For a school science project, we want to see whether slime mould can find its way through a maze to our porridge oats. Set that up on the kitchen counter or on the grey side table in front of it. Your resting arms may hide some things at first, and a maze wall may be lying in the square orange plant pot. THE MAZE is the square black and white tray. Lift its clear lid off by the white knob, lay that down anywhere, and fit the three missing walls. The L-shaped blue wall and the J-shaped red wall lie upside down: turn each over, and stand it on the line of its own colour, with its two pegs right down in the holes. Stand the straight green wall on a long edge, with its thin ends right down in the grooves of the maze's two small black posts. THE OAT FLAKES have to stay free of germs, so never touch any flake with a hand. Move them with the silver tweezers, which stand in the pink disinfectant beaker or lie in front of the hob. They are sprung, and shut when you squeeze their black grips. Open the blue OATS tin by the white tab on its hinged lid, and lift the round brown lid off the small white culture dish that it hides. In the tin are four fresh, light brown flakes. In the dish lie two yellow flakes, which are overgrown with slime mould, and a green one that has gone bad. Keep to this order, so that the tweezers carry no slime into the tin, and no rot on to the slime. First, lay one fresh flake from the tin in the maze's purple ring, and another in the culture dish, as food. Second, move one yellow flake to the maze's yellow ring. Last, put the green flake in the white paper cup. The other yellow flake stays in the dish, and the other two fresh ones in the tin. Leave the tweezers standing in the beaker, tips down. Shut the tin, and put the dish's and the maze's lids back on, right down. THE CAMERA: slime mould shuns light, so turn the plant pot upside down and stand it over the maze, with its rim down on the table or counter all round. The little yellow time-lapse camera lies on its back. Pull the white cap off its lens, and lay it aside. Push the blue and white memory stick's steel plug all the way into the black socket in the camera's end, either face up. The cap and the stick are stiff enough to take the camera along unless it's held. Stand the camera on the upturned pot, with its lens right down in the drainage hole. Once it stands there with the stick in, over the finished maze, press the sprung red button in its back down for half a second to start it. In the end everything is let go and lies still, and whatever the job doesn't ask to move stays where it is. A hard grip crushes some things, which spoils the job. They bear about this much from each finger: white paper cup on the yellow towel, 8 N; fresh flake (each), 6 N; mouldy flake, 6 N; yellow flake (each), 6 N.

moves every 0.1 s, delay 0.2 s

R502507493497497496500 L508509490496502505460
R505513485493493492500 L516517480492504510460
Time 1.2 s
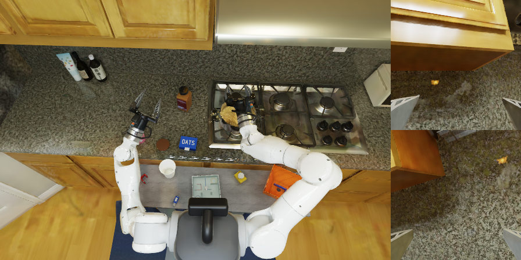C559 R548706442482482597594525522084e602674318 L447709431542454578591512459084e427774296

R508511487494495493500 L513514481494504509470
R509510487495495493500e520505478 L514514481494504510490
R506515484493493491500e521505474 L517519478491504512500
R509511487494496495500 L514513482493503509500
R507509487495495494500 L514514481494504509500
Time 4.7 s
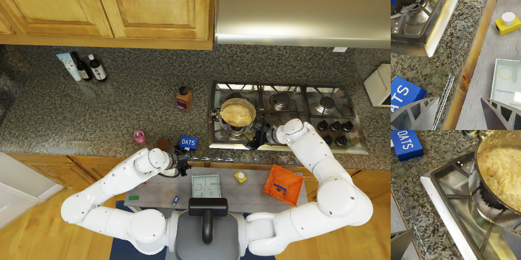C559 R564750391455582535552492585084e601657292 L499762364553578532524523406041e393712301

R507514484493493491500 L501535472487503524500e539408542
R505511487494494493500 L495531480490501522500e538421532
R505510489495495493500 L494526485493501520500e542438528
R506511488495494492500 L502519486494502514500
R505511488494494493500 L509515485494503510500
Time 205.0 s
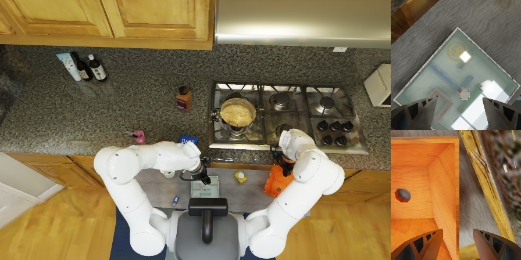C559 R622788360523597488546500589028e592661314 L510785347527596498564481426044e440657318

hold
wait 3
R500500500500500500473 L500500500500500500539
R500500500500500500473 L500500500500500500539
R500500500500500500486 L500500500500500500525
L500500500500500500505
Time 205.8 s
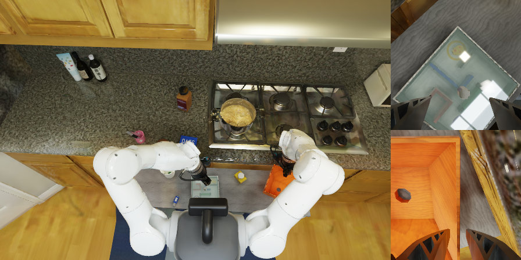C559 R622788360523597488546500589008e592661314 L510785347527596498564480426068e439657318

hold
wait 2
R500492500 L499491506500502492500
R500485500 L499483511499504484500
R501481501 L497480514498503481500
R501480501 L497479515498503481500
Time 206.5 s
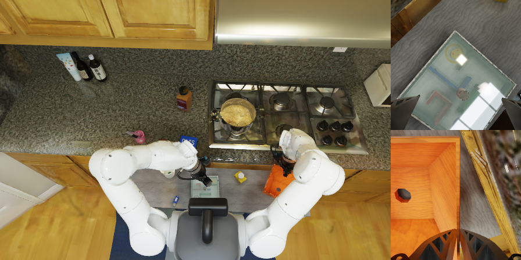C559 R621787360523597488546500589002e592661313 L510783348534594497560476424083e433659317

R489483497501501508499 L498479516498503481500
R478486493502503515499 L498479517499503481500
R474489491502505518499 L498479517499503481500e471531495
R474489491501504519499 L497478517499503481500e476530498
R473489492501504519499 L498478518499503480500
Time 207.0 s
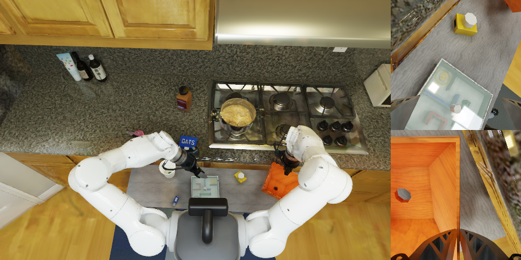C559 R614778358506599489548507587002e595658305 L509771355565575489539454420083e412674314

R473489495502505519499 L497478518499504481500
R471489497502504519499 L496479518499504482500
R471489498502504519499 L497479519499503481500
R470489501502504519499 L496480518499503481500
R469489503502504519499e512509495 L496481517499504482500
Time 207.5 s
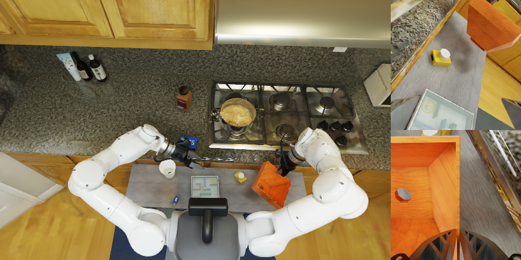C559 R599773355471595492549522584002e603660296 L508758362586547481514442420083e406686317

R468489505502504519499e511510497 L497480518499504482500
R469490504501504518499 L497480518499504481500e506528520
R468491506501504519499 L497481517500504481500e508531520
R467490508501504519499 L498480517500504481500
R471491509501503517499 L514490507500502490500
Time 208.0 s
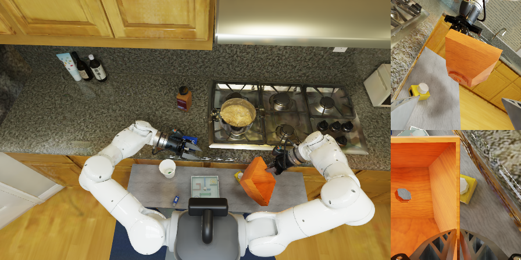C559 R582768357441580498546536581002e610666294 L506747369595515473487440421083e409696325

R474493508501503515499 L528501498
R479494507501502513499 L531500490e500507501
R476494509502503515499 L518499493e498508500
R472492513502504518499 L506498498
R471493515501504519499
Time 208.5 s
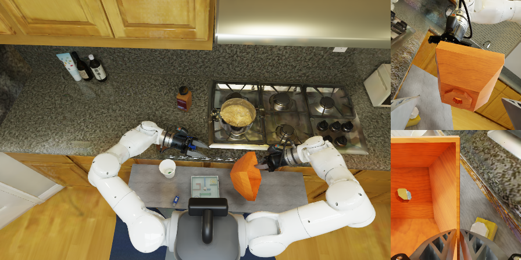C559 R569764361421561503539546580002e617676294 L515745369595507471480441421083e411702330

R472493517501503519499
R475494517502503518499
R479495516502503515499
R484496513501502512499
R491497507501501507499
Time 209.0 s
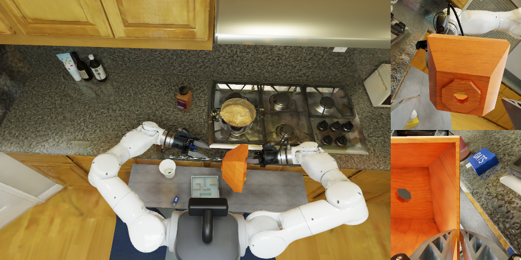C559 R556761369407534510529555579002e622688298 L516745369595507471480442421083e411704329

R493498506500501505499 Le497507499
R492497507501501506499 Le497507498
R492498506501501506499
R493499505500501505499
R494498505500501505499
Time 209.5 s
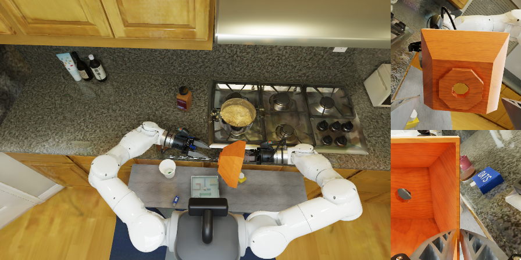C559 R552760373404523513524557578002e623693302 L516745369595506471480441421083e410705329

R494498505501501505499
R493498505501500504499e501510503
R494498504501500503499
R497498503
R500499502
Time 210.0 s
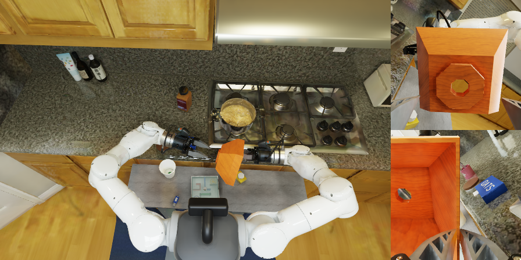C559 R549760375402517514521558578002e623696304 L516745369595507471480442421083e410705329

hold
hold
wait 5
L507501498
L513502496501501499500
L514501494
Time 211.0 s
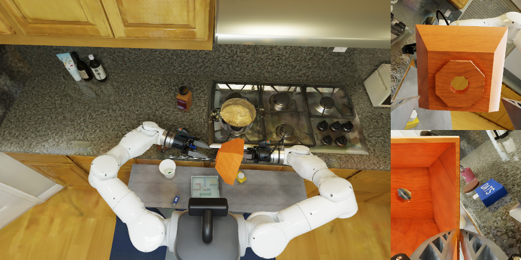C559 R549759376402515514521558579002e623697304 L516745369595507471480442421083e410705329

L512501495
L510500496
L510500496
L506499497
L506499497e499506500
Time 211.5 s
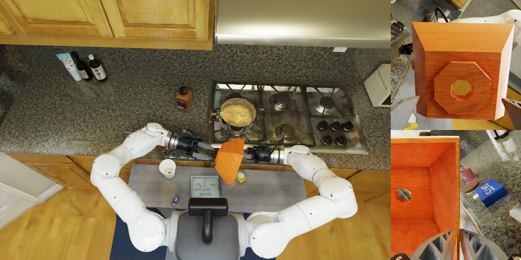C559 R549759376402515514521558579002e623697304 L521746368595506471479442421083e411706330

L507499497e499506500
L508499497
L507500497
L504500498
L502499499
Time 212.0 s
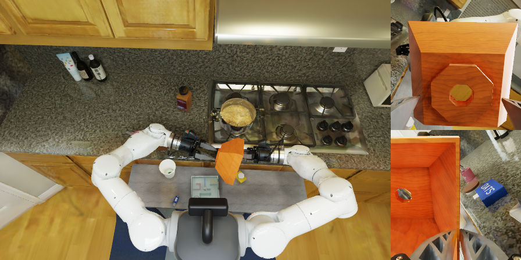C559 R549759376402515514521558579002e623697304 L524746367595506470479442421083e411707330

L501499499
L501499499
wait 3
L501499499500501500460
L501499500500500500460
L500500501500500500460
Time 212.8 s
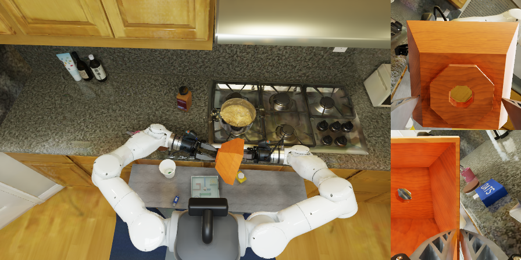C559 R549759376402515514521558579002e623697304 L525746366595506470479442421076e412707331

L500500501500500500460
L499500501500500500460
L500500501500500500460
hold
hold
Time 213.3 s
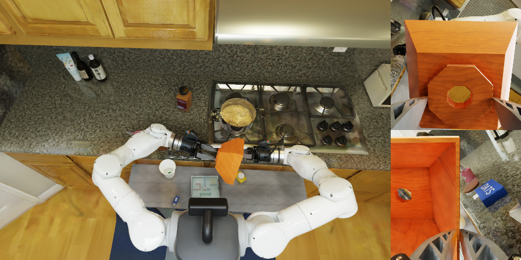C559 R549759376402515514521558579002e623697304 L525746366595506470478442421064e412707331

hold
hold
R500500499499500500529
R500500499499500500529
R500500500500500500521
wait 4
